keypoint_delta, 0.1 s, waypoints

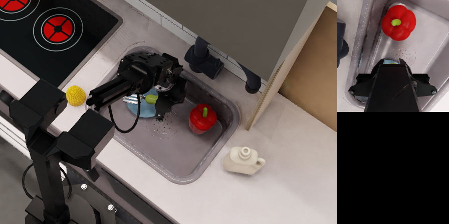R -2 850 330, 4 100 1, -27 2 -96, 24. Camera 847, 0 94 34, 100 0 0

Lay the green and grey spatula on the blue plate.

R495507505500500472508499520
